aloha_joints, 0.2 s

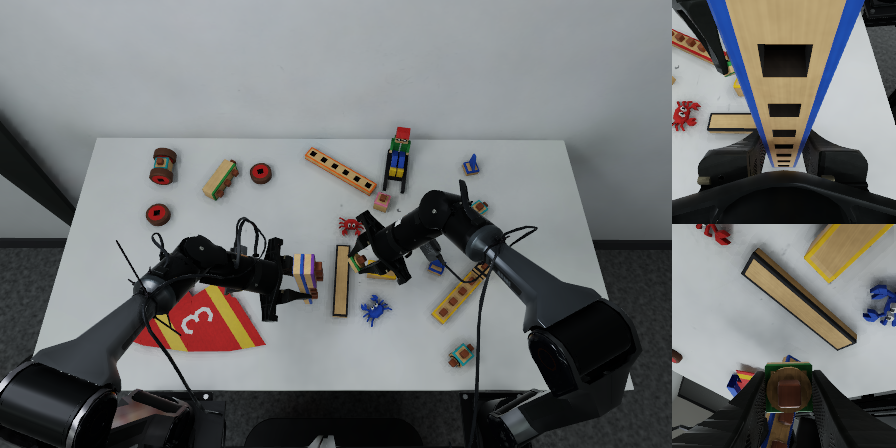R joints 26 99 -67 36 56 57, 275 -40 127, -5 54 -84, -78 -55 -31, 30. L joints -18 81 -42 -61 52 -66, 221 67 135, 4 -72 -70, -100 2 -7, 31. Camera -4 14 884, 42 -1 -91, 1 -100 1
[-0.309, 1.413, -0.726, -1.065, 0.901, -1.144, 0.31, 0.462, 1.728, -1.173, 0.621, 0.985, 1.001, 0.30]

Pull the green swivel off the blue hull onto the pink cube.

[-0.308, 1.410, -0.728, -1.054, 0.880, -1.141, 0.16, 0.495, 1.796, -1.308, 0.401, 1.026, 1.048, 0.16]
